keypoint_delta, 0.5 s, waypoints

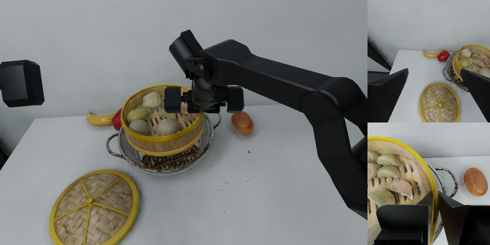R 17 409 462, -7 85 52, 100 8 0, 5. L -314 214 312, -6 65 76, 100 1 7, 86. Camera 549, -5 70 71, 100 8 0

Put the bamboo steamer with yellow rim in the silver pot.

R499524500505500502495499501
